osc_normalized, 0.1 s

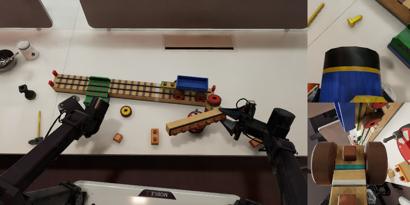R 321 -210 188, 48 84 -25, -42 -3 -91, 31. L 281 326 117, 35 55 -75, 73 -67 -14, 64. Camera 15 5 878, 43 4 -90, 8 -100 0

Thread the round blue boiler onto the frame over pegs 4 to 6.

[0.000, 0.000, 0.000, 0.000, 0.000, 0.000, 1.00, 0.003, -0.060, 0.032, 0.015, 0.026, -0.104, 0.46]
